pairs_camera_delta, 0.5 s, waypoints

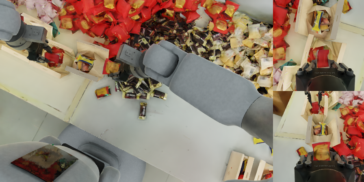R -83 -79 868, -50 -3 86, 32 -94 15, 46. L -318 -125 911, 10 18 98, -15 98 -16, 34. Camera 960, 0 -15 -99

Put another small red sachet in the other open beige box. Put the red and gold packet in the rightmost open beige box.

R: position x=-60 y=-30 z=+5 rotation rx=+0.1 ry=-0.1 rz=-0.1 grip=-6 | L: position x=+0 y=+0 z=+16 rotation rx=+0.1 ry=+0.2 rz=+0.1 grip=+15
